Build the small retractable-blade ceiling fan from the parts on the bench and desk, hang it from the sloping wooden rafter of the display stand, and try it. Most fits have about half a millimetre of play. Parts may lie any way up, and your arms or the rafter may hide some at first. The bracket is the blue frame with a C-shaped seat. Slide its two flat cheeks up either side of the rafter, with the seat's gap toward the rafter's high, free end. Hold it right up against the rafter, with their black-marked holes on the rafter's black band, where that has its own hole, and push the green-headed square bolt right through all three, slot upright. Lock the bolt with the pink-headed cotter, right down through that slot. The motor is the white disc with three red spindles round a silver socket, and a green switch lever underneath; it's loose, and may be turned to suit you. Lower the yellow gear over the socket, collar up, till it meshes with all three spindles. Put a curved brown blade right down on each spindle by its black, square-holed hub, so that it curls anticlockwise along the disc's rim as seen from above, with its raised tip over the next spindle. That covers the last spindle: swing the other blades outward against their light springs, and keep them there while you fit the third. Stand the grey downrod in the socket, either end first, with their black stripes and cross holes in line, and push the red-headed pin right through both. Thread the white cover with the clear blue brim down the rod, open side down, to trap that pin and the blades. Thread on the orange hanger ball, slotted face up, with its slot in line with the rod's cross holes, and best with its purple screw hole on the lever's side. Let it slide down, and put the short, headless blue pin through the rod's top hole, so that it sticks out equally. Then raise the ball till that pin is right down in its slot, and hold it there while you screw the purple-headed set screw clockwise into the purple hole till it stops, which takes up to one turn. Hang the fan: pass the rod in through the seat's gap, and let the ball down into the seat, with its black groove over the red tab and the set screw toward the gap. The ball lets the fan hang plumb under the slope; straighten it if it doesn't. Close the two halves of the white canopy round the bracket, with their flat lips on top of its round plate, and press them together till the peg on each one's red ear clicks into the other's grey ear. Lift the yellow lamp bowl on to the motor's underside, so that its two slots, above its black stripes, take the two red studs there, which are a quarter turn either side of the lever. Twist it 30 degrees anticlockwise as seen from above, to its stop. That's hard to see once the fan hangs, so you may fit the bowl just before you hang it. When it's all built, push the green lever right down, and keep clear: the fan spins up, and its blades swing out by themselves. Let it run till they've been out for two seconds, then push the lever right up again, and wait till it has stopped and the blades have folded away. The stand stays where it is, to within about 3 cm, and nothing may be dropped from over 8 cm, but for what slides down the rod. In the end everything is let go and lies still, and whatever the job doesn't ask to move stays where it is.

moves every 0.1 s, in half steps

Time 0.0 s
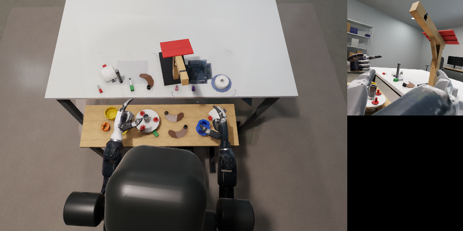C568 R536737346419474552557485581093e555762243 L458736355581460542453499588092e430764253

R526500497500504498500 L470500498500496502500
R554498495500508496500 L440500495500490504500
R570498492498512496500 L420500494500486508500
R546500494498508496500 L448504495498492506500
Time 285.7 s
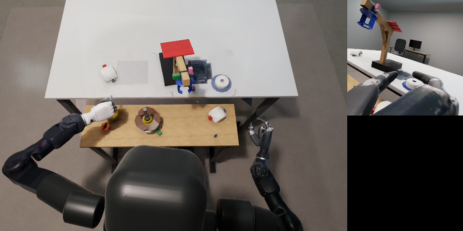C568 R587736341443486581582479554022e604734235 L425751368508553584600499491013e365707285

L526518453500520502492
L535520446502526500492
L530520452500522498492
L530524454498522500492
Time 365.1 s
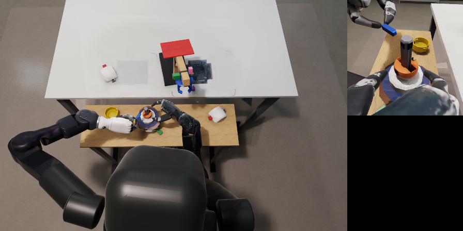C568 R474758359414550492491500600057e524753281 L457748347560551562571502430005e371698301

R486506499
R490502501
R494500500
hold
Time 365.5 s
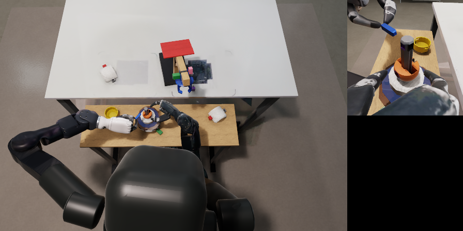C568 R473759359414550491490500599057e523753281 L457748347560551562571502430005e371698301

hold
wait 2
R490502501
R482506501500498502500
R484504499
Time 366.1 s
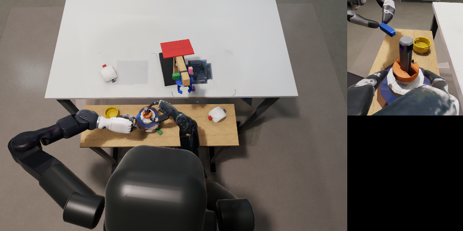C568 R471760359414551491490500599057e523753281 L457748347560551562571502430005e371698301

R488506497
R490508497
R492508496
R492508496
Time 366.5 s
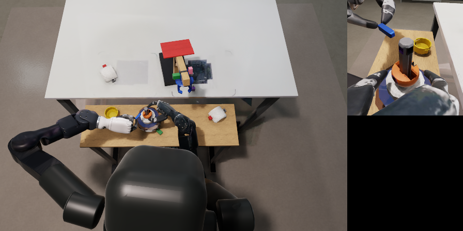C568 R470761359414550491489499599057e522753281 L457748347560551562571502430005e371698301

R490508497
R486510495
R486510495
R492508496
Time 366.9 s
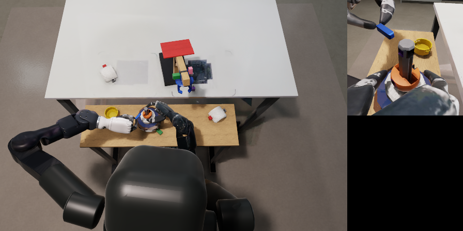C568 R467762359414550491489499599057e521753280 L457748347560551562571502430005e371698301

R498504496
hold
R500504498
hold
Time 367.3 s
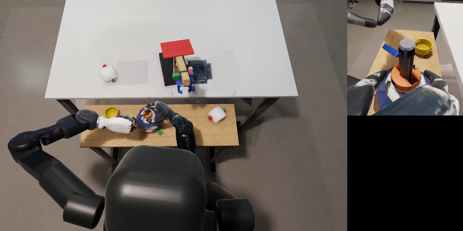C568 R467762359414550491489499599057e520753280 L457748347560551562571502430000e371698301

hold
hold
hold
R500500500498502500495
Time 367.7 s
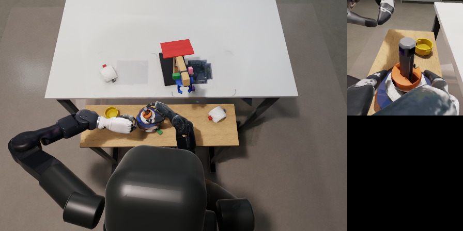C568 R467762359414550491489500599057e520753280 L457748347560551562571502430000e371698301

R500500500498502500495
R500500500500500500495
R500500500500500500495
R502500500500500500495
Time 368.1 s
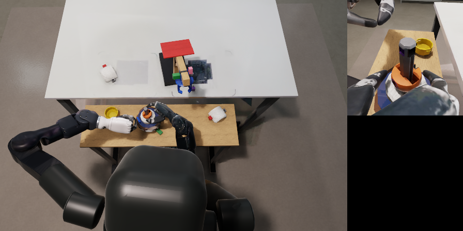C568 R467762359414550491489500599055e520753280 L457748347560551562571502430000e371698301

R502500500500500500495
R500500500500500500495
R500500500500500500495
R500500500500500500495
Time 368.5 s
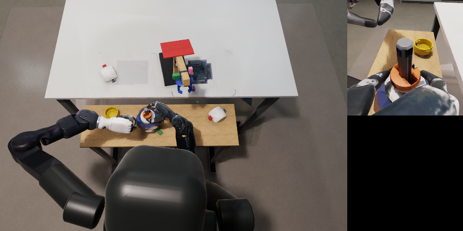C568 R467762359414550491489500599047e520753280 L457748347560551562571502430000e371698301

R500500500500500500495
R500500500500500500495
R500500500500500500495
R500500500500500500495
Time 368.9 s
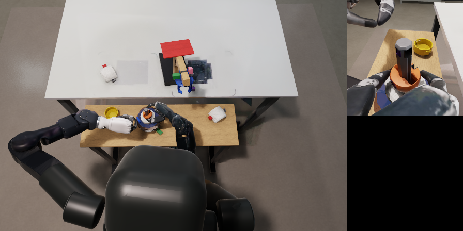C568 R467762359414550491489500599046e520753280 L457748347560551562571502430000e371698301

R500500500500500500495
R500500500500500500507
hold
hold
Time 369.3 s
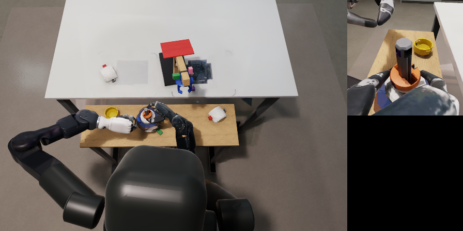C568 R467762359414550491489500599046e520753280 L457747347560551562571502430000e372698301

hold
L506500504
L510498507498504502500
L510498507
L513498509
L513500509
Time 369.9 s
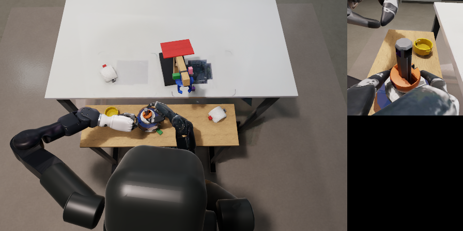C568 R467762359414550491489500599046e520753280 L458747349560551561570502429000e373697303

L513500509
L513498509
L508500504
L504500500
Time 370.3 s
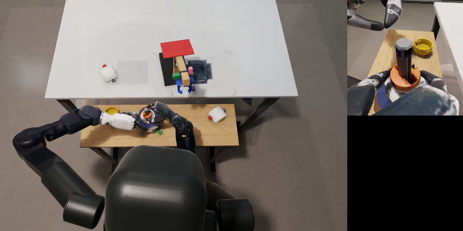C568 R467762359414550491489500599046e520753280 L460747350560551561570502429000e374698304

hold
hold
L476494495500500500514
L451486491500500500509
L438480493500498500511
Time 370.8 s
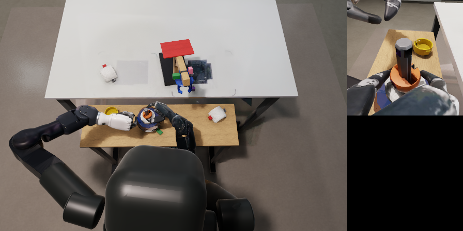C568 R467762359414550491489500599046e520753280 L456745349562551560569502428005e372696303

L442482495500496500509
L452488497500496500506
L470496496
L476496497500498500511
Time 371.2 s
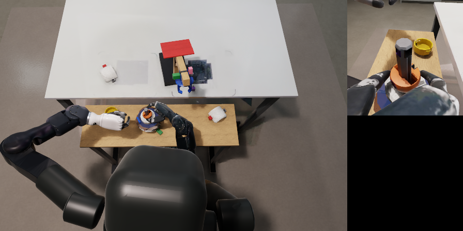C568 R467762359414550491489500599046e520753280 L448743348561551561570502428011e368692298

L478496495500500500511
L476494497500498500507
L478496497
L480496497
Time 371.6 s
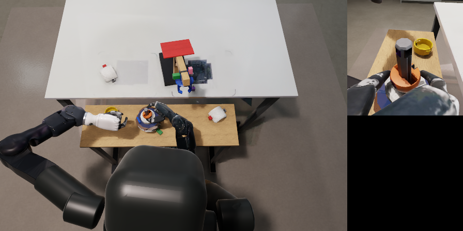C568 R467762359414550491489500599046e520753280 L445741348561551561570502428017e367691296

L482496497
L482496497
L486498499
L490500499
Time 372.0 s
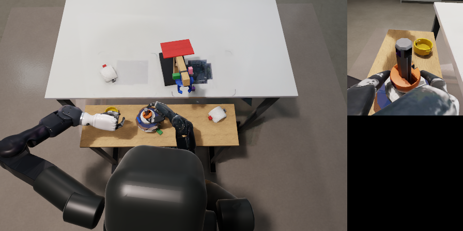C568 R467762359414550491489500599046e520753280 L442741347560551561570502429018e366690295

L496500498
hold
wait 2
L496502500493494486500
L494506500489488473500
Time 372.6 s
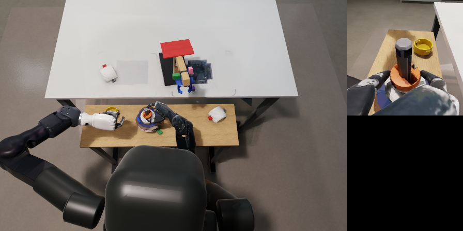C568 R467762359414550491489500599046e520753280 L442739348562548562572496431018e366691294

L490508503484484471506
L494506498482482471506
L498494502482482471505
L500490504480484471500e497540476
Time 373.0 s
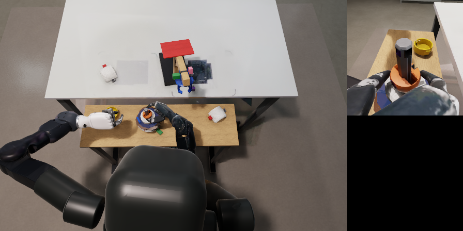C568 R467762359414550491489500599046e520753280 L441737349564541565577473442021e365696291

L504484508480484471505e497542478
L504484506478482469505
L504488506476484471505
L506482508477484473500
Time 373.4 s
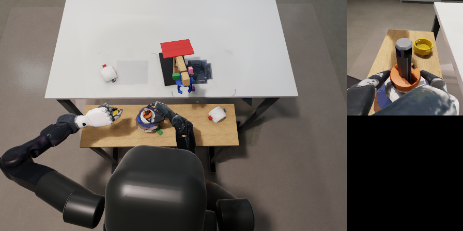C568 R467762359414550491489500599046e520753280 L440731353564536568575449457024e364702288

L507480512477484475505
L507480512479486475505e501528484
L505482514477486475505e503532482
L503488512474484471500
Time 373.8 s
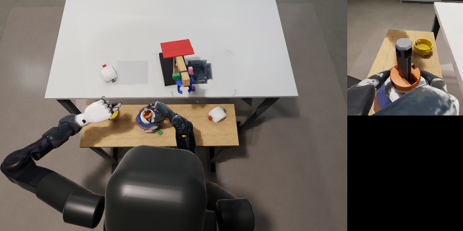C568 R467762359414550491489500599046e520753280 L440725357562535570567430474028e364705286

L501496510473484473505
L499498512473486475500
L497498512475486475505
L495500512475486475500
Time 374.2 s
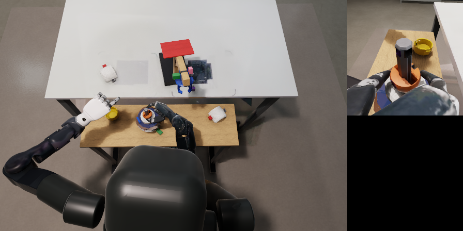C568 R467762359414550491489500599046e520753280 L439723361561536570554416496031e365708284

L495506510473488475505
L493508510473488475500
L492516506473488477505e505528482
L492522502473488477500e505532480
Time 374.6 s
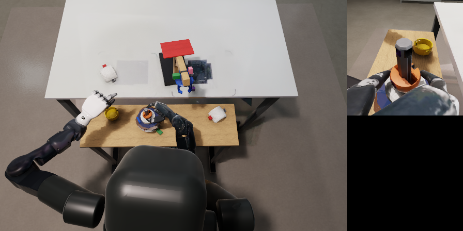C568 R467762359414550491489500599046e520753280 L436724364561538570538409516034e365712282

L492532496471488476505
L494538494471490476505
L494538494471490476505
L494538492471488476500
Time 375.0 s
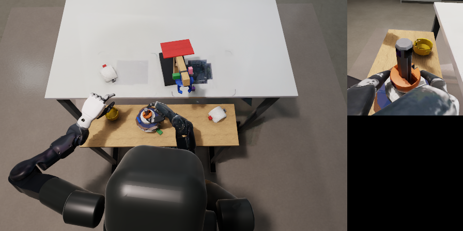C568 R467762359414550491489500599046e520753280 L433729364562540567520409537036e366716278

L495542488469490476505
L497548484469492476505
L499550482471492476505e510536471
L501552480471492476505e512540469
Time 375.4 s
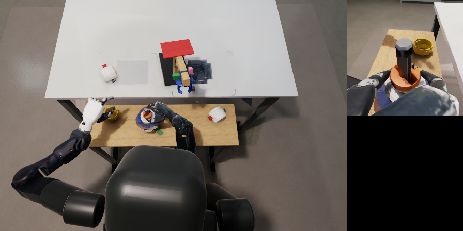C568 R467762359414550491489500599046e520753280 L431737363564543564501416555040e367721274

L505554476469492474505
L509556474469492474505
L511554473471494476500
L513552473471494474500
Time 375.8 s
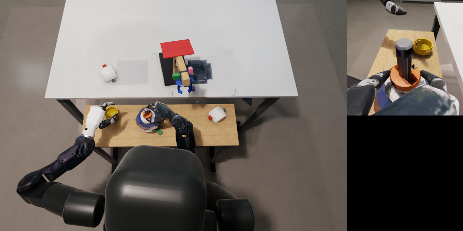C568 R467762359414550491489500599046e520753280 L431747359568543559483431570042e369727270

L517550473471494474500
L520550471471494474500
L524548471470496472500
L527546473470496472500
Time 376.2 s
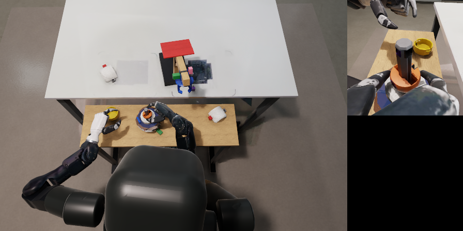C568 R467762359414550491489500599046e520753280 L434756355574541554468451581042e372732266

L521528483483498483500
L521524485485498485500e517524485
L521524487483498483500
L523526485483498483500
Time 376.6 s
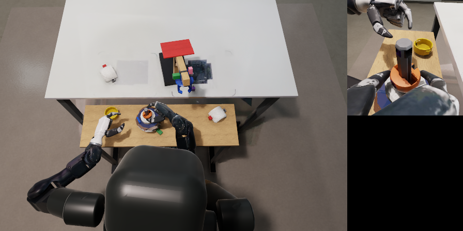C568 R467762359414550491489500599046e520753280 L436761352577538551461464585042e374735264

L517518489489500489500
L518512493491500488500
L516510497491500488500
L518510497491500488500
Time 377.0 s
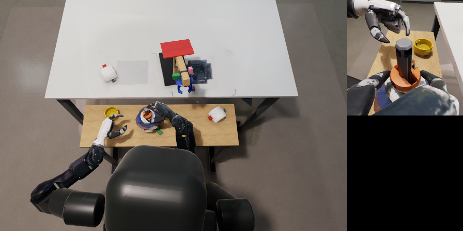C568 R467762359414550491489500599046e520753280 L439763351579536550458472586042e376738263

L518510497491500488500
L518510497491500488500
L516512497491500490500
L512508497496500494500
